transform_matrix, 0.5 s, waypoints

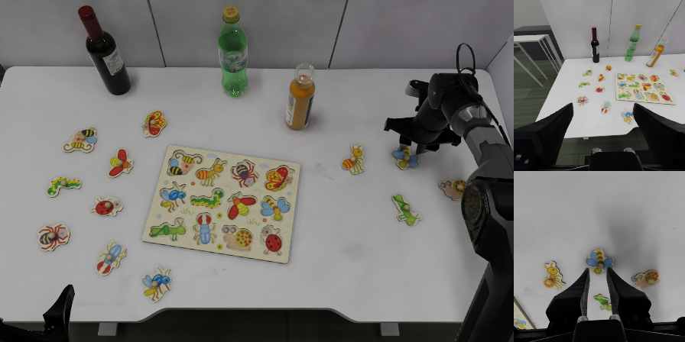R 457 -333 51, 8 -2 -100, -25 -97 0, 28. L 109 307 238, 84 -2 -54, -3 -100 -2, 99. Camera 9 -3 847, 44 0 -90, 1 -100 1
right matrix: 0.964 -0.252 0.079 0.457 -0.251 -0.968 -0.018 -0.333 0.081 -0.002 -0.997 0.051; gripper: 0.028
left matrix: 0.536 -0.034 0.843 0.109 -0.035 -0.999 -0.018 0.307 0.843 -0.020 -0.537 0.238; gripper: 0.099

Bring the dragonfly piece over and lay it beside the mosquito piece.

right matrix: 0.965 -0.251 0.072 0.453 -0.251 -0.968 -0.018 -0.337 0.074 -0.001 -0.997 0.018
